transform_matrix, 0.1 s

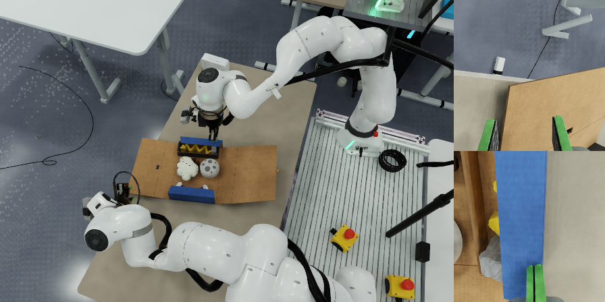R 581 -82 74, -2 6 -100, 22 -97 -7, 0. L 806 244 59, 27 -63 -72, 28 -67 69, 45. Camera 305 570 1169, 16 -48 -86, -95 -32 0
right matrix: 0.975 0.223 -0.019 0.581 0.224 -0.973 0.062 -0.082 -0.004 -0.065 -0.998 0.074; gripper: 0.000
left matrix: 0.921 0.277 0.274 0.806 0.390 -0.667 -0.634 0.244 0.007 0.691 -0.723 0.059; gripper: 0.045

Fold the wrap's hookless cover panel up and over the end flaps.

right matrix: 0.974 0.224 -0.020 0.580 0.225 -0.972 0.066 -0.082 -0.004 -0.069 -0.998 0.067
left matrix: 0.915 0.286 0.283 0.814 0.402 -0.654 -0.641 0.244 0.002 0.700 -0.714 0.055
